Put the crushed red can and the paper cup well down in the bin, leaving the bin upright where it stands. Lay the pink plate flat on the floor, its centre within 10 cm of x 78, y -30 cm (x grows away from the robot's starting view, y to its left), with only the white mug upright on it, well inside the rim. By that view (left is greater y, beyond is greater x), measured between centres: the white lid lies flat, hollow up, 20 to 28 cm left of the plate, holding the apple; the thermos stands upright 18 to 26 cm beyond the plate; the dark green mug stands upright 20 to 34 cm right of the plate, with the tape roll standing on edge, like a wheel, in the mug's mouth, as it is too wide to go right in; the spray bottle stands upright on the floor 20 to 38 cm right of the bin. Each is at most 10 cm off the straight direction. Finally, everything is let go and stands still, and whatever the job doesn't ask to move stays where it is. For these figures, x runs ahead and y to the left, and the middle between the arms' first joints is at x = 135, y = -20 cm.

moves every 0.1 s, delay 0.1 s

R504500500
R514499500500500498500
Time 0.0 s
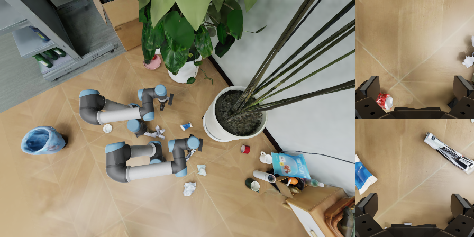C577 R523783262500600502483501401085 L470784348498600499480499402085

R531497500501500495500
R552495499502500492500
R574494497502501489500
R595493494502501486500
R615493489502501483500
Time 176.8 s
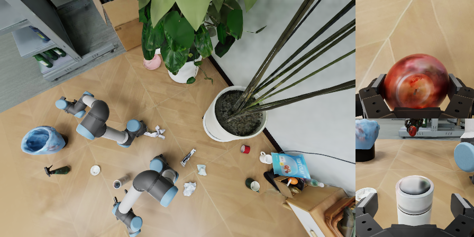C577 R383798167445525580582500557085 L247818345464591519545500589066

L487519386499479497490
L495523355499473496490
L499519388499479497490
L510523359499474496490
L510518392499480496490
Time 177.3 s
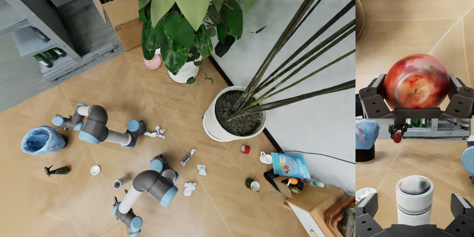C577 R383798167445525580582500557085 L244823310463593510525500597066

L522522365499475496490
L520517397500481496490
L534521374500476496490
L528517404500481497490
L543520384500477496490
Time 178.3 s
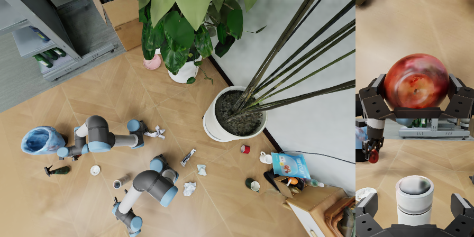C577 R383798167445525580582500557085 L266833237470595492475500597066

L563518414501480497490
L566517420501480497490
L568517423501480497490
L566516431502482497490
L557514444501485497490
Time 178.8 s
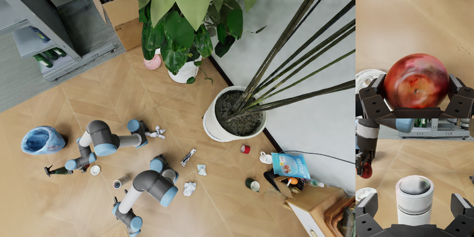C577 R383798167445525580582500557085 L285838212475596488456500590066

L543511459501489498490
L528508475501493498490
L517506486501496499490
L509504493
L505504497
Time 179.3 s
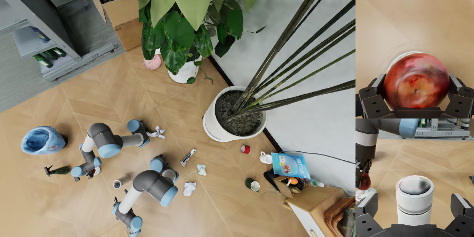C577 R383798167445525580582500557085 L295840202478596486447500585066

L502503498
L501503499
L501503500
L500503500
L500503500
L500503500
L500503500
L500503500
L500503500
hold
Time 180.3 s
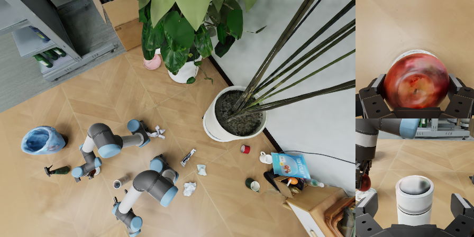C577 R383798167445525580582500557085 L296840202478597487447500585066

hold
hold
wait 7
L499508499
L499525499
L500534500
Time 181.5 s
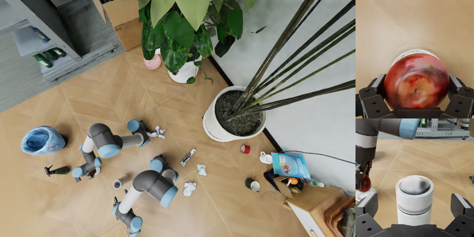C577 R383798167445525580582500557085 L296841201478597487447500585066

L501531500
L502523501
L502514501
L502509501
L502506501
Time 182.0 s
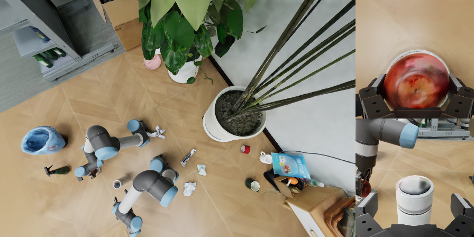C577 R383798167445525580582500557085 L295848201478596486447500585066

L502504501
L502504501
L502503502
L502503502
L502503502
L502503501
L501503501
L501502501
L501502501
L501502501
L501502501
L501502501
L501502501
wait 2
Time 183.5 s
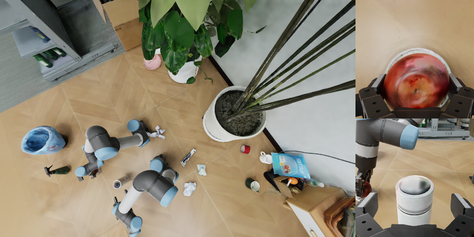C577 R383798167445525580582500557085 L296849201478597487447500585066

hold
hold
L500500500500500500519
L499499500500500500519
L499499500500500500519
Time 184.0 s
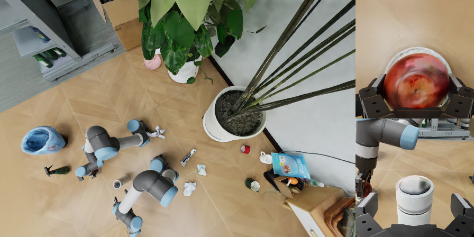C577 R383798167445525580582500557085 L296849202478597487447500585066

L499499500500500500519
L500499500500500500515
hold
hold
hold
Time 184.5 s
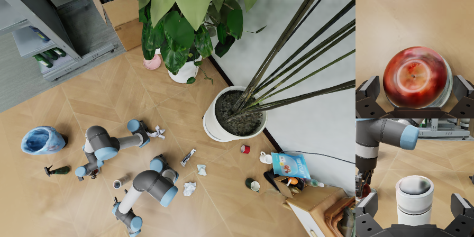C577 R383798167445525580582500557085 L296849202478597487447500585085

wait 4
L502478501
L504457503
L506438505
L507425508
L502423521499503500500
L497426533499506500500
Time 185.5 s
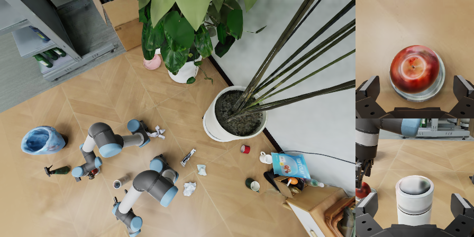C577 R383798167445525580582500557085 L298834203478597487447500585085

L491431546499509500500
L487436554500511500500
L484439559500513501500
L482441562500514501500
L486455548500511501500
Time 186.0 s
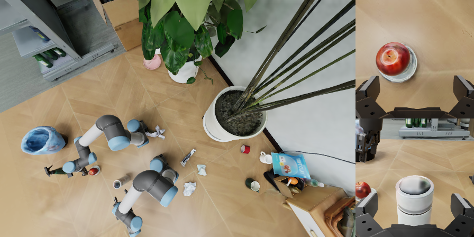C577 R383798167445525580582500557085 L294815218477597489457500590085

L490469533500507500500
L494482519500504500500
L497491510
L498495504
L498497502
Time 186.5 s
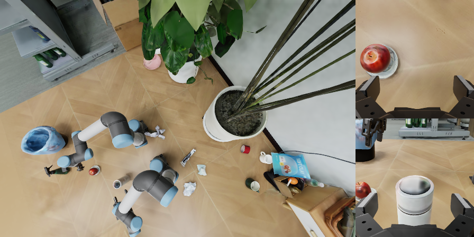C577 R383798167445525580582500557085 L292808226477597491462500593085

L499498500
L499498500
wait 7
L498501502500501500500
L492501508499504500500
L483503518499508500500
L472504531498514500500
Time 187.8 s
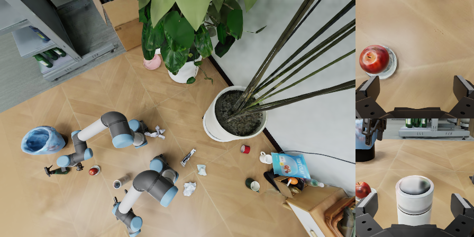C577 R383798167445525580582500557085 L291807228476597491464500593085

L460506546497520500500
L450508563497526500500
L441509580496532500500
L436511598495537500500
L433512616494543501500
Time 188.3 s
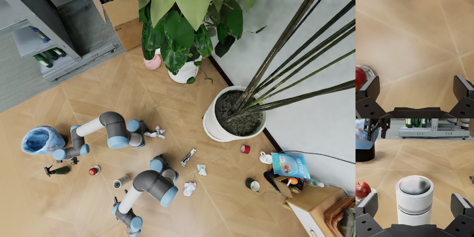C577 R383798167445525580582500557085 L277808245474596494488503599085

L449510594495534500500
L450511608495538501500
L453513624495542501500
L464511602496534501500
L466513623495540501500
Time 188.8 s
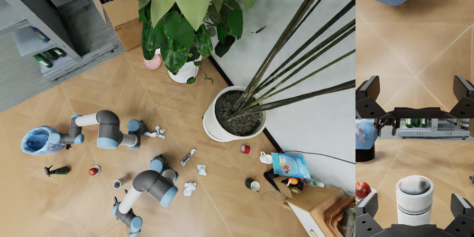C577 R383798167445525580582500557085 L261811278471596500528509596085

L472514644494545502500
L480512618495537502500
L487514642494543503500
L494511606496532502500
L502513632495539503500
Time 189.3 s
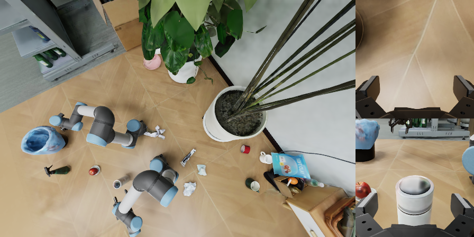C577 R383798167445525580582500557085 L254814316470595507564515576085

L504511601496530502500
L515513631495539503500
L514511601496530503500
L528514631495540504500
L525512601497531503500
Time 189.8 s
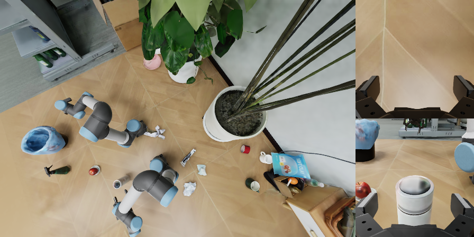C577 R383798167445525580582500557085 L256817347471595512584519551085

L542514630496540504500
L535512600497531503500
L555514628496540504500
L545512598497531503500
L568515623496540505500
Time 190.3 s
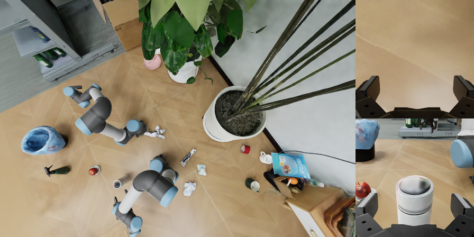C577 R383798167445525580582500557085 L269820386473594520596524513085

L556512593497531504500
L581515615497539506500
L565512587497530504500
L591515606497539506500
L572512580498530504500
